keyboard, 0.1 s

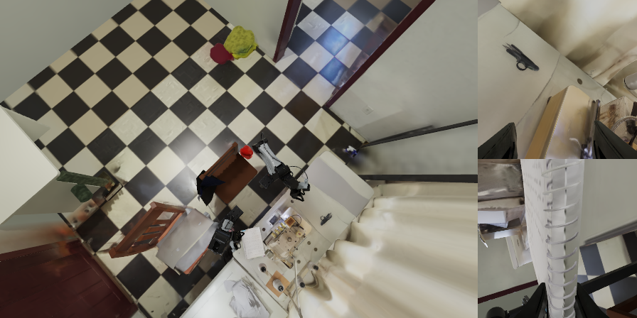R 24 1742 -161, 89 43 18, -42 90 -5, 19. L 424 1517 97, 68 44 -59, -31 -56 -77, 53. Camera 1779, 0 97 23, 100 0 0

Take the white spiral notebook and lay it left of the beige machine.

R> a5 r5 s14 k2 e2 j1 x19
